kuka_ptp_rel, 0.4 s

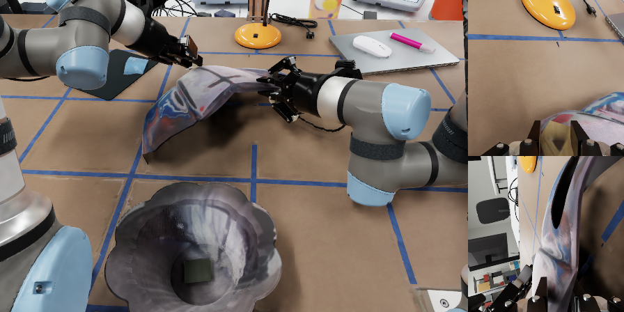R joints 99 -45 134 -245 -57 84, 507 -15 87, 67 66 -34, -33 -15 -93, 22. L joints -82 -118 -123 -2 51 11, 613 153 74, 45 -57 -68, -36 -82 45, 30. Camera -68 11 481, 68 5 -73, 6 -100 -1

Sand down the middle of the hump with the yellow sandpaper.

R: PTP_REL {A1 -0.13, A2 0.01, A3 0.19, A4 0.26, A5 0.17, A6 -0.18}
R: GRIP(0.3)
L: PTP_REL {A1 0.45, A2 -0.49, A3 0.65, A4 -1.25, A5 -0.81, A6 0.09}
L: GRIP(0.0)
